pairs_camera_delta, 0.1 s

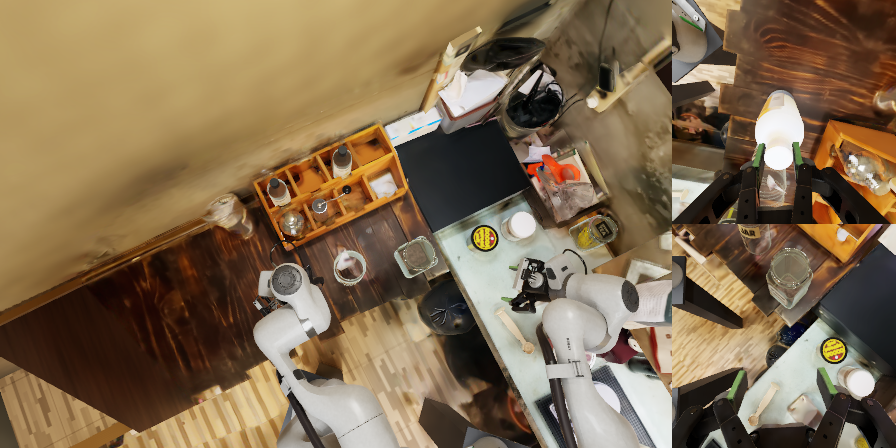R 489 170 1279, -45 4 89, 31 -93 20, 83. L -110 194 1319, 0 21 98, -68 -72 15, 33. Camera 1552, 0 -21 -98

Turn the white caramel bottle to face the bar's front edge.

R: position x=+0 y=+0 z=+0 grip=+1 | L: position x=+0 y=+0 z=+0 rotation rx=+0.0 ry=+0.1 rz=+0.0 grip=+22
